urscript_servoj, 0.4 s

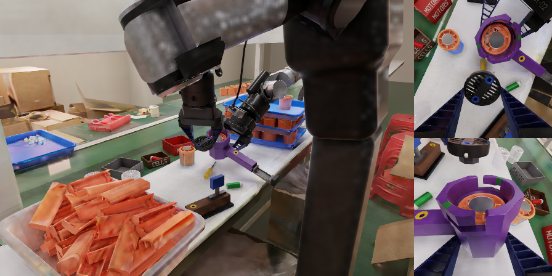R joints -42 -53 73 -105 -59 17 -122, 326 2 65, 24 77 -60, 96 -10 25, 68. L joints -38 67 -47 -130 61 64 87, 303 122 140, 19 -39 -90, -90 -43 0, 61. Camera -192 761 439, 57 -75 -34, -80 -60 -1
servoj([-0.7383, -0.9324, 1.2658, -1.8301, -1.0325, 0.2903, -2.1332]) # right
rq_move(87) # right
servoj([-0.6595, 1.1754, -0.8153, -2.2691, 1.0673, 1.1164, 1.5118]) # left
rq_move(103) # left

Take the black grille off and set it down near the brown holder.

rq_move(190) # right
servoj([-0.6431, 1.1392, -0.8801, -2.0159, 1.0660, 1.1989, 1.7005]) # left
rq_move(204) # left
